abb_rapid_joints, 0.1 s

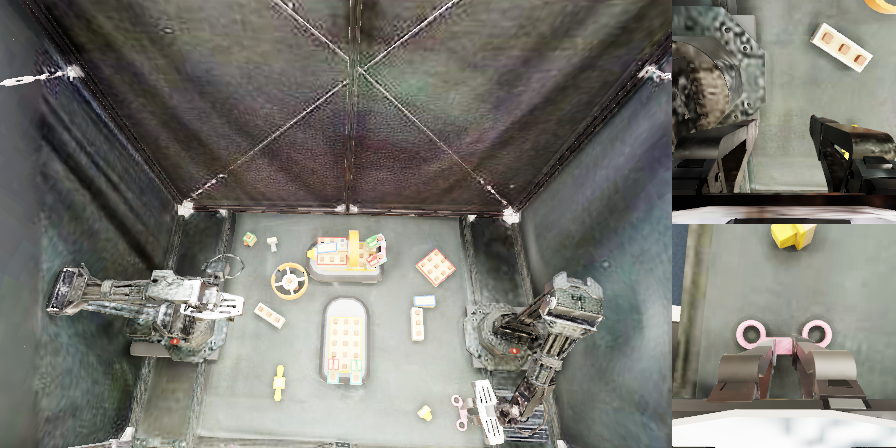R joints 76 -7 58 -34 36 -84, -214 -344 32, -4 34 -94, 99 13 0, 13. L joints 1 -44 43 0 90 -90, -2 335 200, 0 0 -100, 0 -100 0, 45. Camera -219 19 1228, 44 2 -90, 3 -100 0
T_ROB_R: MoveAbsJ [76.4,-7.0,58.3,-33.7,36.2,-83.7], vmax, fine, tool0;
T_ROB_R: g_MoveTo 12.9;
T_ROB_L: MoveAbsJ [1.1,-43.8,42.9,-0.2,90.4,-90.2], vmax, fine, tool0;
T_ROB_L: g_MoveTo 45.0;

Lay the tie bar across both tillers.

T_ROB_R: MoveAbsJ [74.1,-10.8,52.2,-28.4,45.1,-88.6], vmax, fine, tool0;
T_ROB_R: g_MoveTo 0.0;
T_ROB_L: g_MoveTo 45.6;
